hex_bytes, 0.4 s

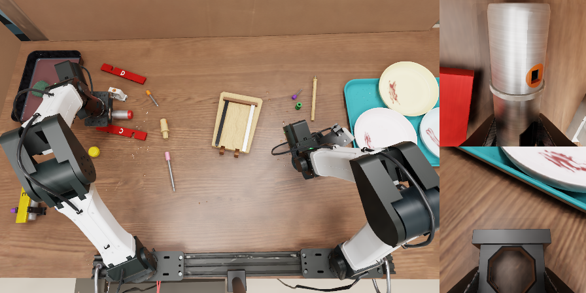R 310 782 265, 62 66 42, 56 0 -83, 42. L -374 774 379, 0 97 26, 2 -26 97, 28. Camera 795, -2 95 32, 100 3 0

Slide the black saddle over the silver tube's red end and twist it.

8C77FF6DF84185074BFFF800800800800800800FFF
